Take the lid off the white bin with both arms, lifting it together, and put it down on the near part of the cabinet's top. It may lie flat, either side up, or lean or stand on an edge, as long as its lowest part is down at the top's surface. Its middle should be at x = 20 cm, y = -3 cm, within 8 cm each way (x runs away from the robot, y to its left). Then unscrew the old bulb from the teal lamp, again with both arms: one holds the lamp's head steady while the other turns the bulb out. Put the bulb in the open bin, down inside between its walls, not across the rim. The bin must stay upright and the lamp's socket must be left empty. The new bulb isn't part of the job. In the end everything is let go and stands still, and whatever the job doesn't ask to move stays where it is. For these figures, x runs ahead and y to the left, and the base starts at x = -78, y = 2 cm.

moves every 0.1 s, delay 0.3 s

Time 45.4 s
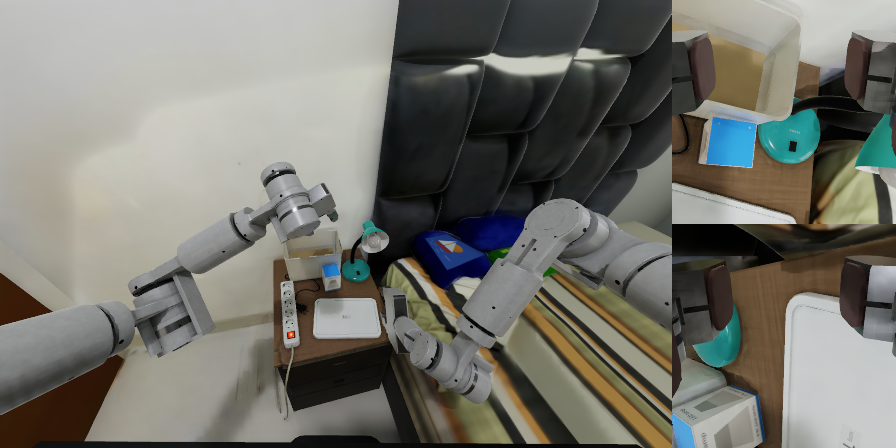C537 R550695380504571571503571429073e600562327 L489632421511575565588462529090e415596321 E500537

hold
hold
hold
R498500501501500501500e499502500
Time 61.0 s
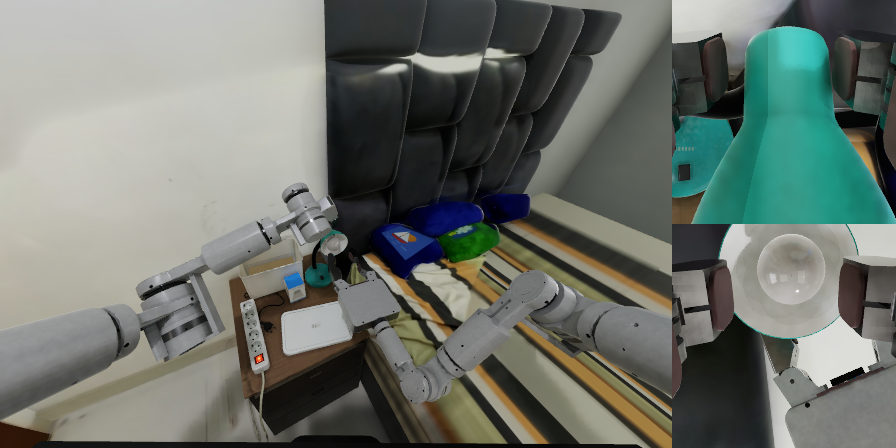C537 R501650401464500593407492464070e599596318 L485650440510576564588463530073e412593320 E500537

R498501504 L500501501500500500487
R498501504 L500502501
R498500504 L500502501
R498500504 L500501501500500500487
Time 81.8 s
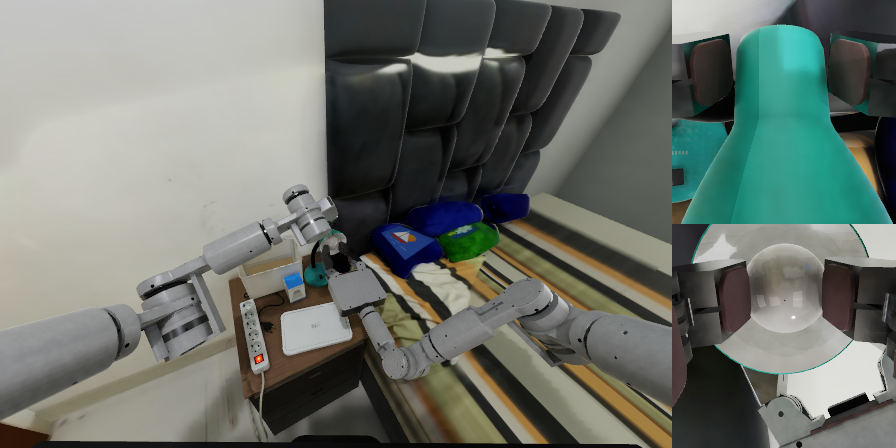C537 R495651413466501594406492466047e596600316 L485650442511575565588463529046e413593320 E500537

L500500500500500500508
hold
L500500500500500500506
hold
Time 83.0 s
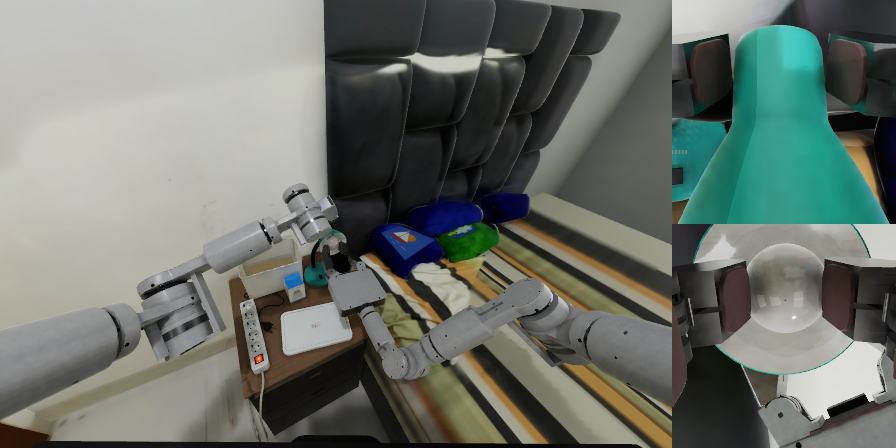C537 R494651413466501594406492466047e596600316 L485650442510575565588463529043e413593320 E500537

L500500500500500500505
hold
L500500500500500500509
hold
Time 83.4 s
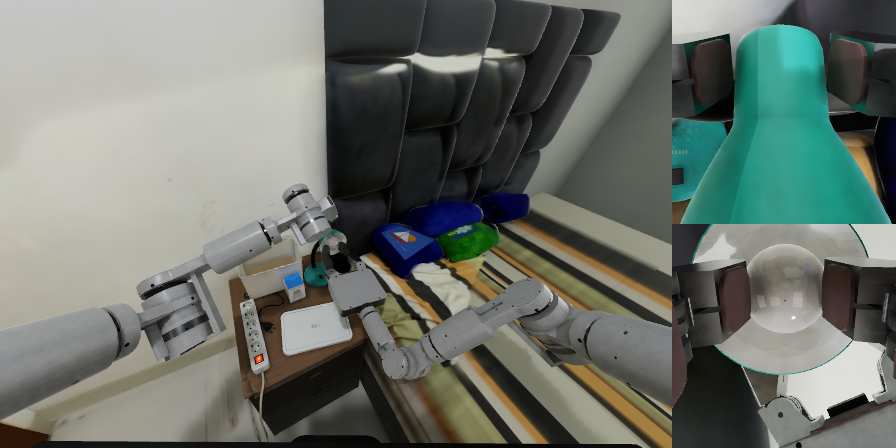C537 R495651413466501594406492466047e596600316 L485650442511575565588463529044e413593320 E500537

L500500500500500500510
hold
L500500500500500500507
hold
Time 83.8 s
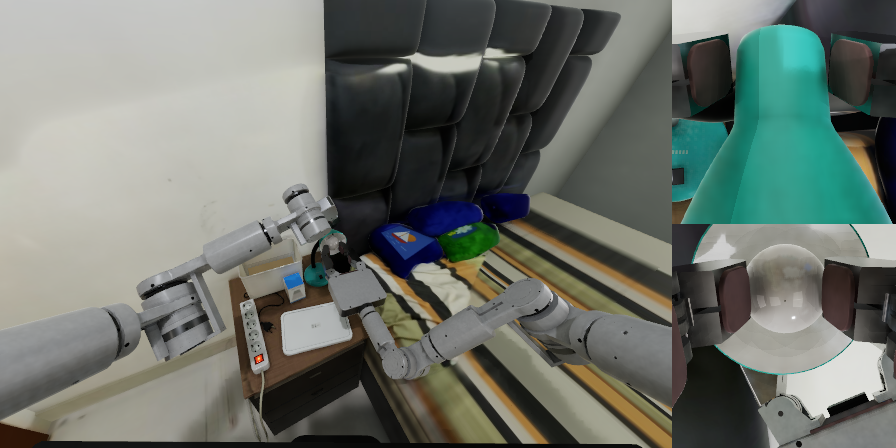C537 R495651413466501594406492466047e596600316 L485650442511575565588463529048e413593320 E500537

hold
hold
hold
L500500500500500500507
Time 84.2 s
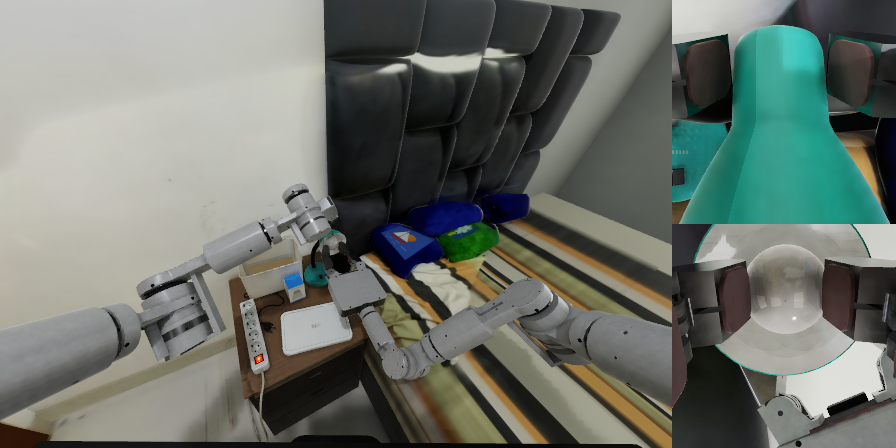C537 R495651413466501594406492466047e596600316 L485650442511575565588463529049e413593320 E500537

R500500500500500500515
R500500499500500500515 L500500500500500500511
hold
L500501500500500500508
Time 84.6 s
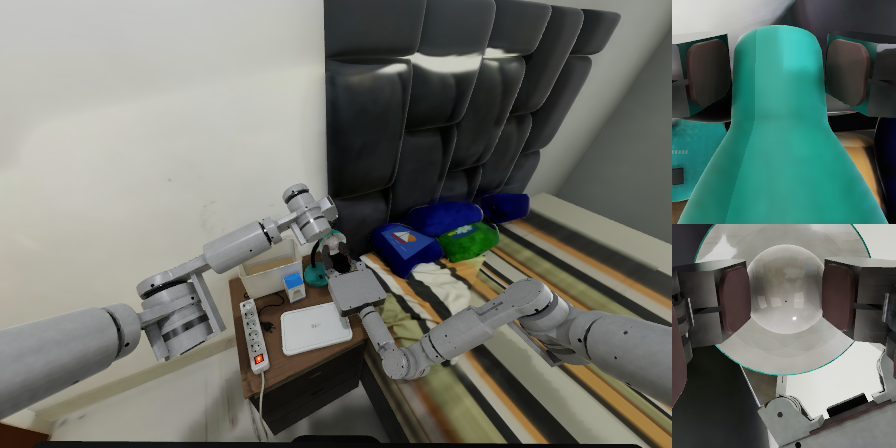C537 R495651413466501594406492466057e596600316 L485650442511575565588463529046e413593320 E500537

hold
hold
L500500500500500500506
hold
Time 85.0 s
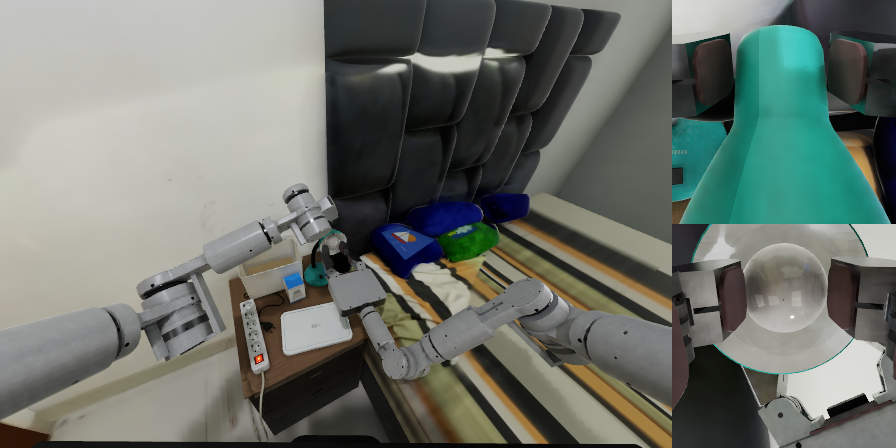C537 R495651413466501594406492466059e596600316 L485650442511575565588463529041e413593320 E500537

L500500500500500500511
hold
hold
hold
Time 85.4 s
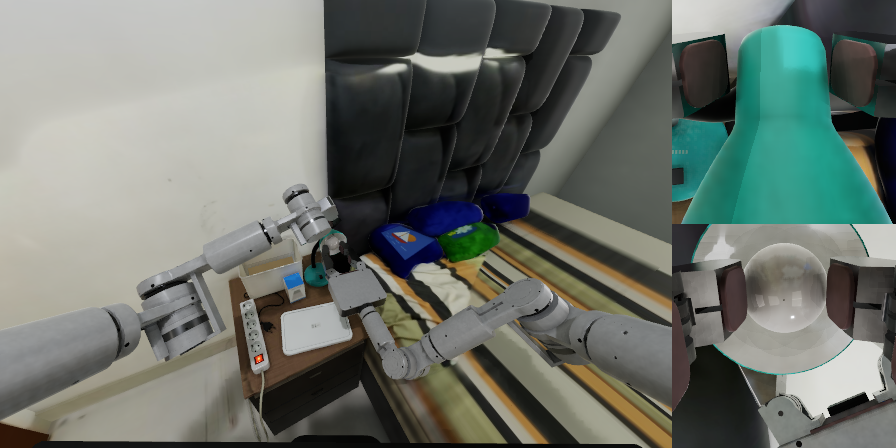C537 R495651413466501594406492466060e596600316 L485650442511575565588462529050e413593320 E500537

hold
L500500500500500500511
hold
L500500500500500500508
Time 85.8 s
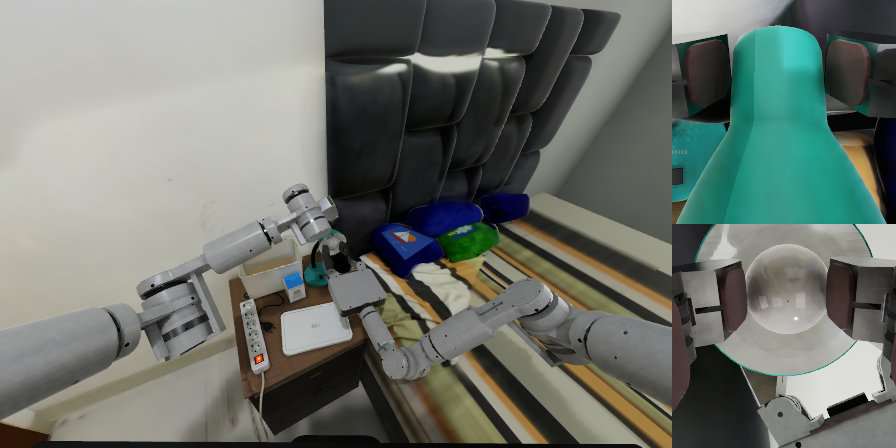C537 R495651413466501594406491466061e596600316 L485650442511575565588463529047e413593320 E500537

hold
hold
L500500500500500500506
hold
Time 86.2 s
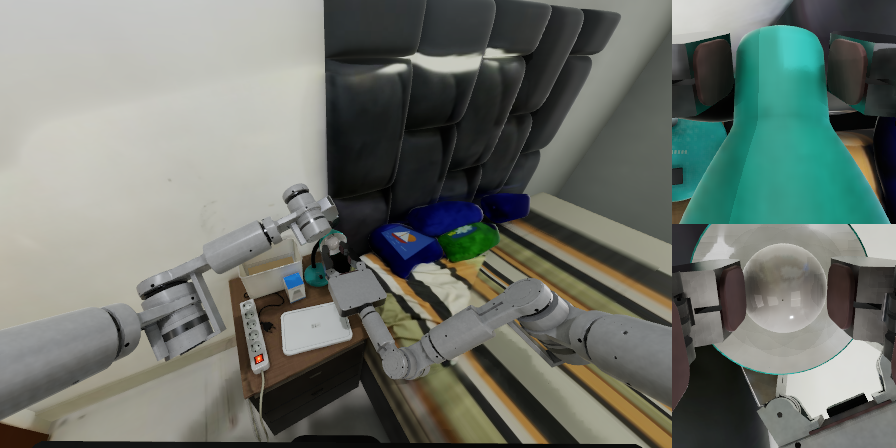C537 R495651413466501594406491466061e596600316 L485650441511575565588463529041e413593320 E500537

L500500500500500500511
hold
L500500500500500500507
hold
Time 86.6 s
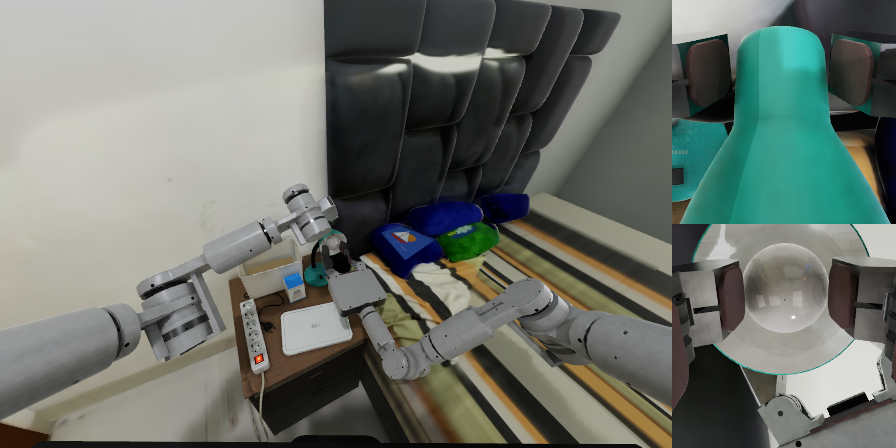C537 R495651413466501594406491466061e596600316 L485650442511575565588463529049e413593320 E500537

hold
L500500500500500500506
hold
L500500500500500500511
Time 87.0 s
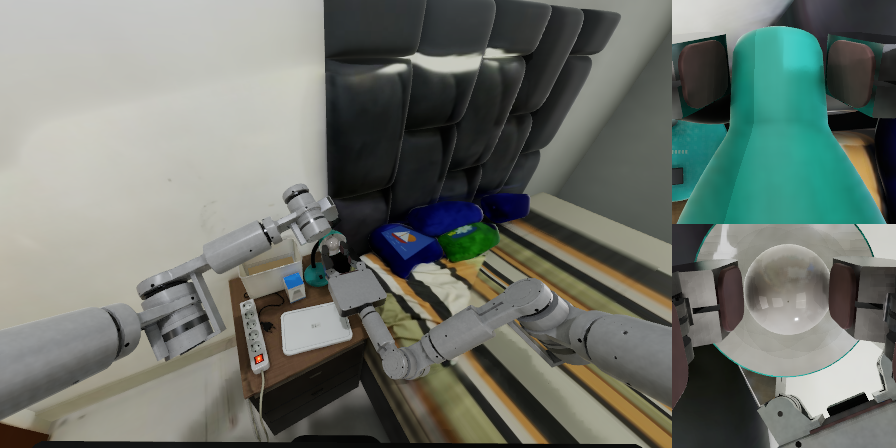C537 R495651413466501594406491466061e596600316 L485650442511575565588463529047e413593320 E500537

hold
L500501500500500500508
hold
hold
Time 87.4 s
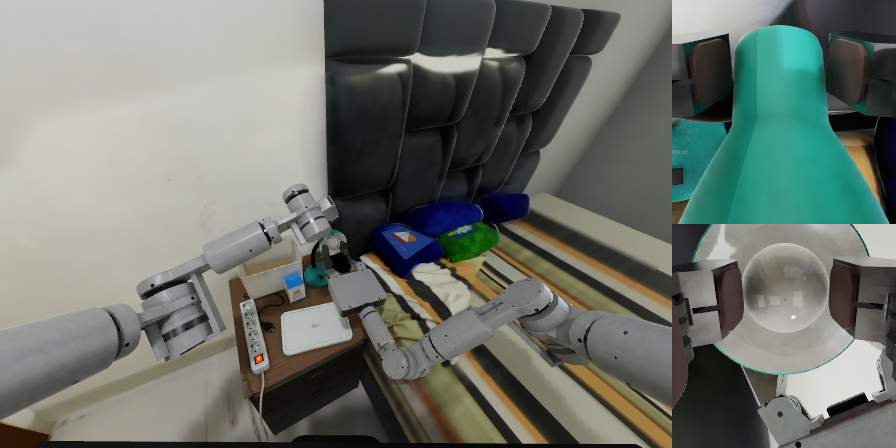C537 R495651413466501594406491466059e596600316 L485650442511575565588463529045e413593320 E500537

L500500500500499500506
hold
L500500499500500500511
hold
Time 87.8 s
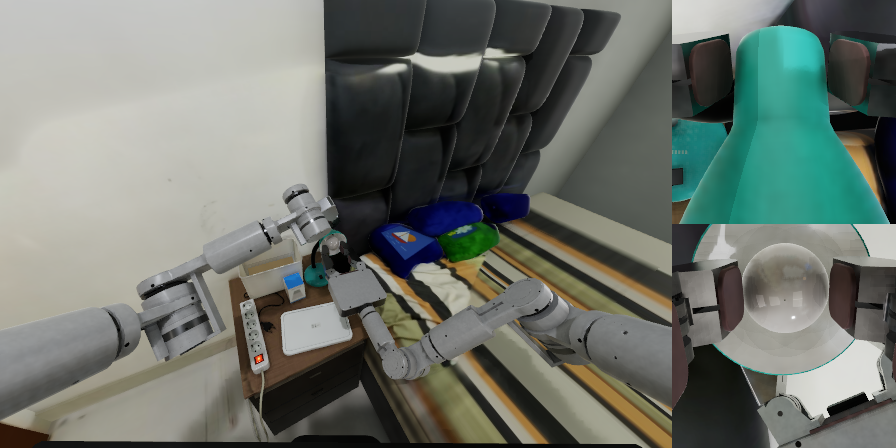C537 R495651413466501594406491466058e596600316 L485650442511575565588463529045e413593320 E500537

L500500500500500500505
hold
hold
L500500500500500500508
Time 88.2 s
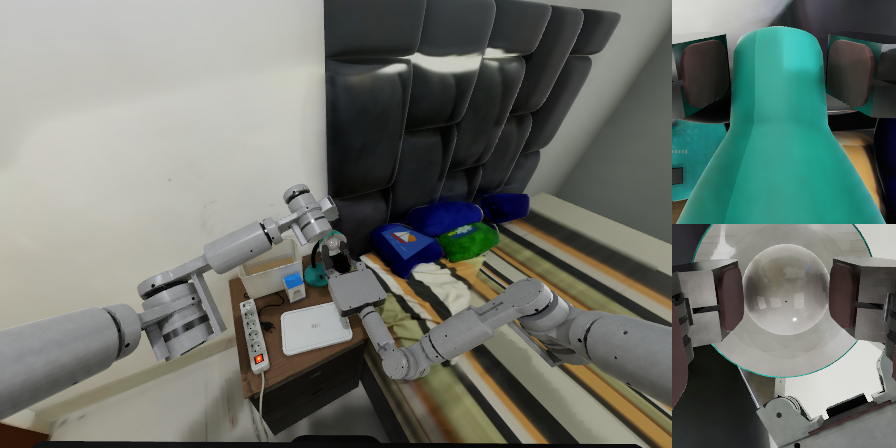C537 R495651413466501594406491466058e596600316 L486650441511575565588463529049e413593320 E500537

hold
L500500500500500500510
R500500500501500500506
R500500500500500500508
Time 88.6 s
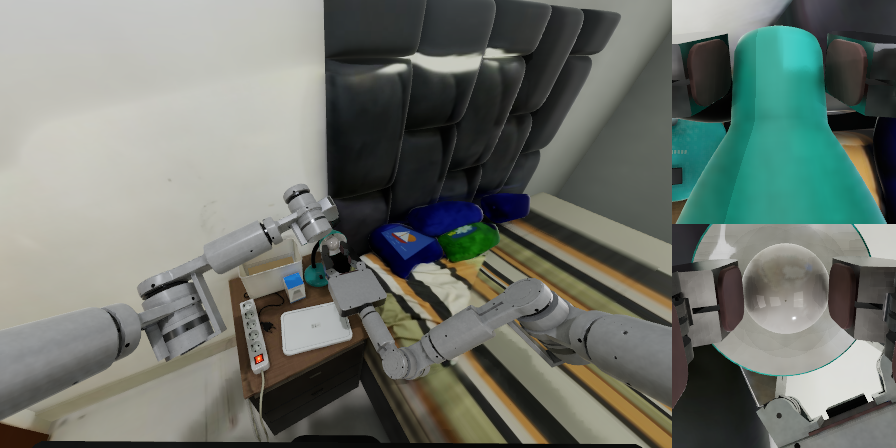C537 R495651413466501594406491466058e596600316 L486650441511576565588463529047e413593320 E500537

R500500501
R500499502
R500499502 L500500500500500500509
R499500502
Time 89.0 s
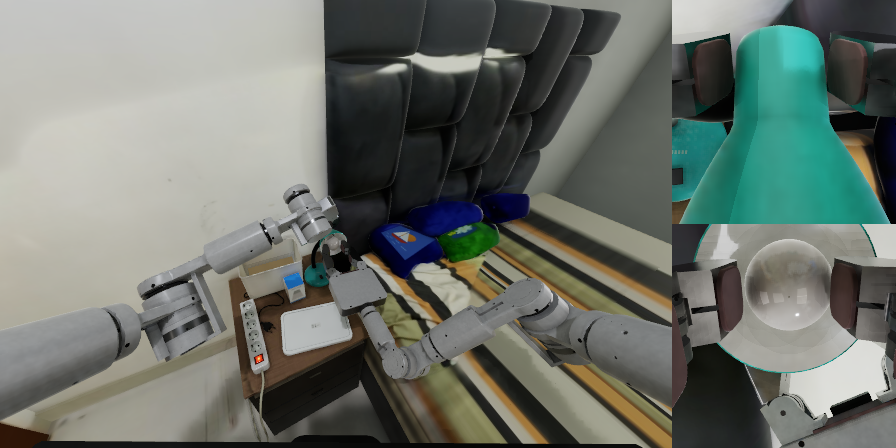C537 R495651413466501594406491466064e596600316 L486650441511575565588463529042e413593320 E500537

R500500502 L500500500500500500509
R500499503
R500499503
R500499502 L500500500500500500506
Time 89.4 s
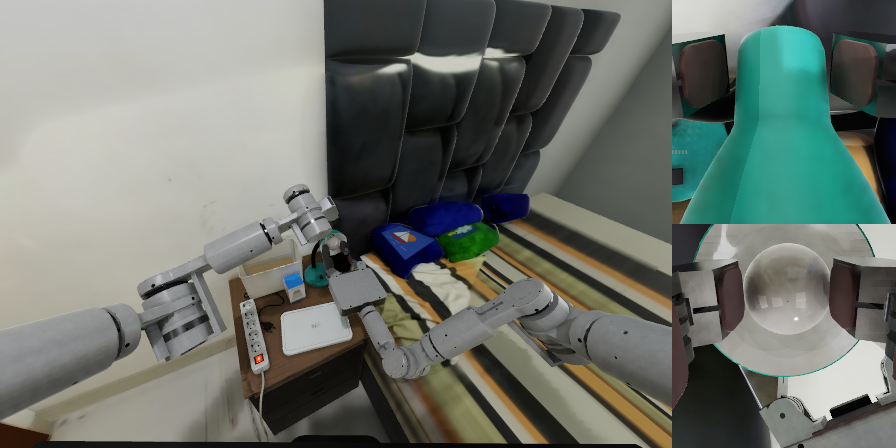C537 R495651414466501594406492466065e596599316 L486650441511575565588463529050e413593320 E500537

R500499502500500500493
R500499502500500500492 L501500500500500500511
R500499502500500500506e502504498
R499500502500500500494e502504498 L500501500500500500509
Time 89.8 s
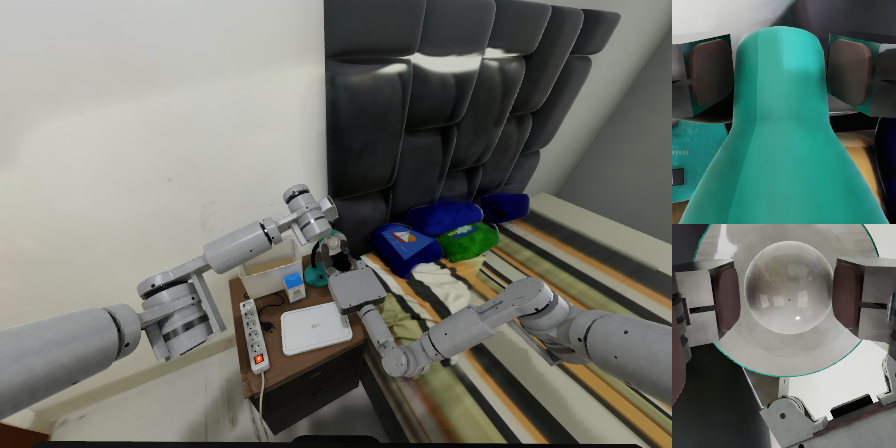C537 R495651415466501594406492466057e596599317 L485650442510575565588463529047e413593320 E500537

R501501502500500500495
R500501501500500500508 L500500500500500500507
R500500502
hold
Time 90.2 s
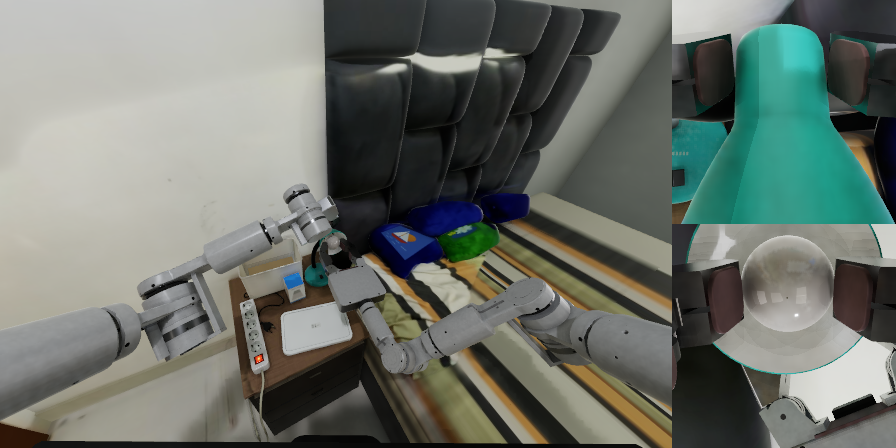C537 R495650416466500594406492466043e597599317 L486650441511575565588463529044e413593320 E500537

R500500501500500500506 L500500500500500500507
hold
R500500500500500500505 L500501500500500500510
hold
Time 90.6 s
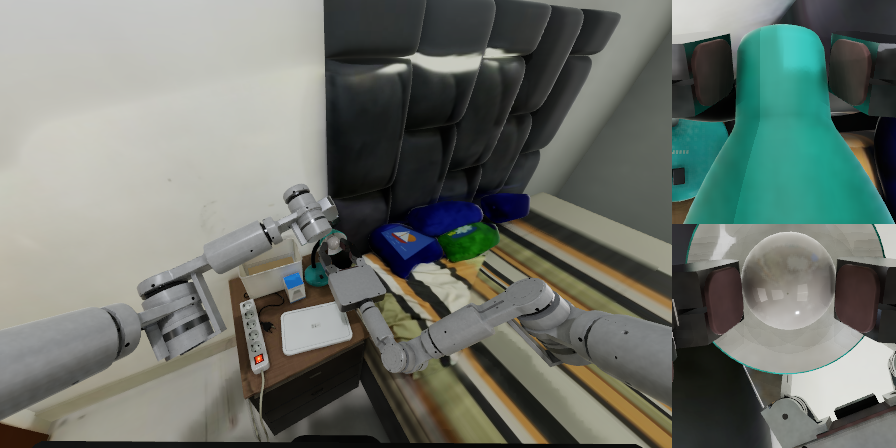C537 R495650416466500594406492466047e597599317 L485650442510575565588463529046e413593320 E500537

L499501500500500500507
hold
hold
L500500500500500500506
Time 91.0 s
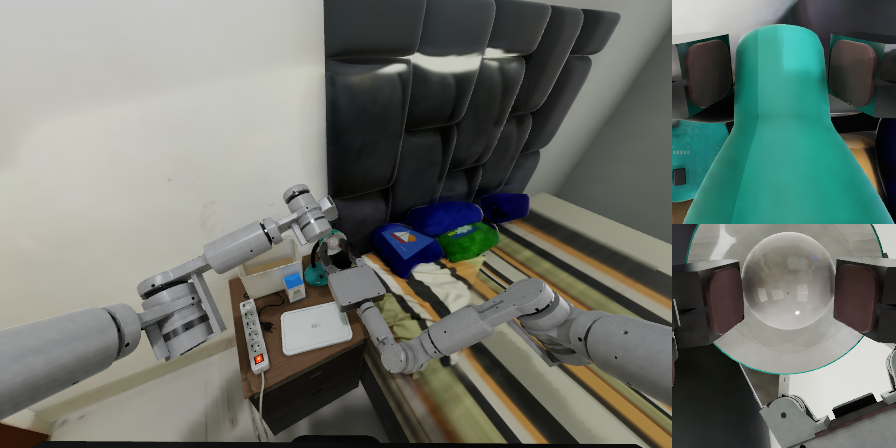C537 R495650416466500594406492466047e597599317 L485650442510575565588463529049e413593320 E500537

hold
L500500500500500500509
hold
L500500500500500500509
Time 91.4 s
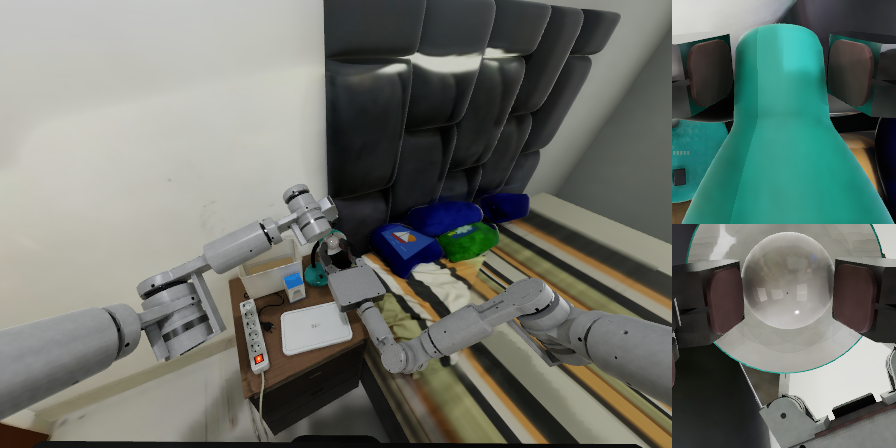C537 R495650416466500594406492466047e597599317 L485650442510575565588463529047e413593320 E500537

hold
L500501499500500500507
hold
hold
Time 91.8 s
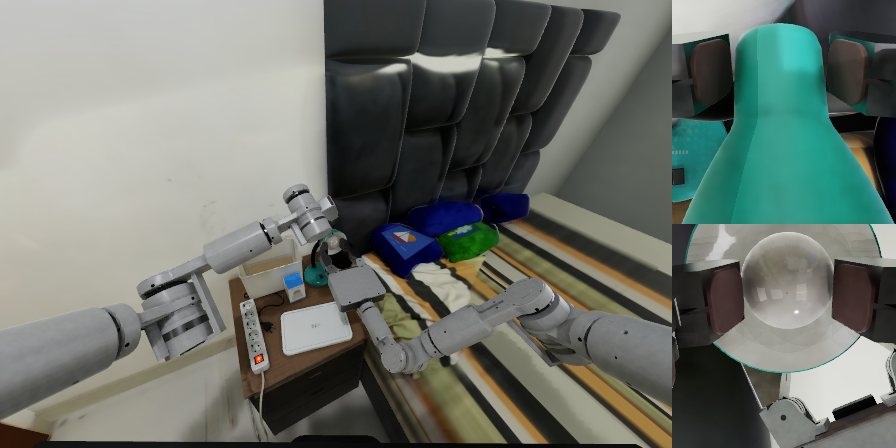C537 R494650416466500594406492466047e597599317 L485650442510575565588463529042e413593320 E500537

L499500500500500500510
hold
L500500500500500500509
hold
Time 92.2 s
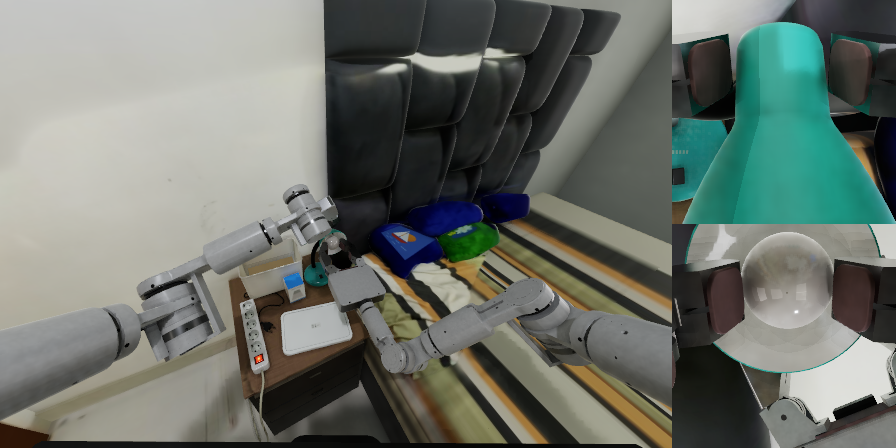C537 R494650416466500594406492466047e597599317 L485650442510575565588463529046e413593320 E500537

L500500500500500500509
hold
hold
L500501500500500500507
